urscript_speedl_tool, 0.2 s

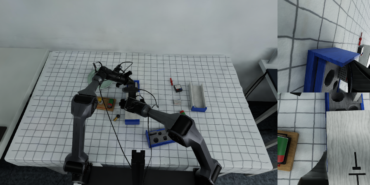R -30 874 505, -1 85 52, 100 1 1, 82. L -34 866 659, 74 64 19, 62 -77 16, 0. Camera 928, 1 83 56, 100 -1 0

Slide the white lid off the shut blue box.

speedl(in_tool([-0.105, 0.003, -0.063, -0.01, -0.01, -0.01]), a=5) # right
rq_move(75) # right
speedl(in_tool([0.000, 0.000, 0.000, 0.00, 0.00, 0.00]), a=5) # left
rq_move(255) # left
